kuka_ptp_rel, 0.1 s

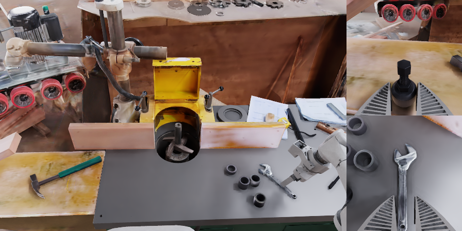R joints -3 -64 -51 -59 17 -40 62, 548 -536 45, 24 16 -96, 54 -84 -1, 35. L joints 76 60 -5 -66 -64 -3 -17, 500 674 26, 86 11 -50, 13 -99 1, 49. Camera -116 -17 1030, 74 -4 -67, -5 -100 1

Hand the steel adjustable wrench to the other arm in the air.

R: PTP_REL {A1 -0.24, A2 0.03, A3 0.05, A4 -0.05, A5 0.26, A6 0.06, A7 -0.34}
R: GRIP(35.4)
L: PTP_REL {A1 0.00, A2 0.03, A3 -0.01, A4 -0.06, A5 -0.08, A6 0.15, A7 0.02}
L: GRIP(33.2)
